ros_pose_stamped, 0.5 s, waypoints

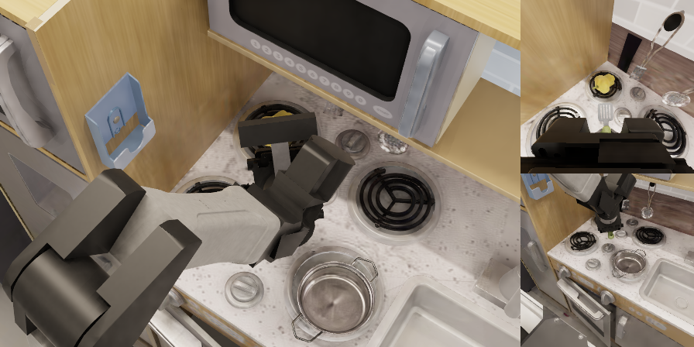R 422 -1 60, 63 42 -65, 63 -77 10, 15. Camera 17 -231 920, 42 29 -86, 56 -83 0
pose: {position: {x: 0.4220, y: -0.0006, z: 0.0596}, orientation: {x: -0.849, y: -0.324, z: -0.407, w: 0.095}}
gripper: {position: 0.0147}

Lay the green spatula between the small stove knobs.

pose: {position: {x: 0.4361, y: -0.0177, z: 0.0356}, orientation: {x: -0.819, y: -0.394, z: -0.403, w: 0.105}}
gripper: {position: 0.0000}
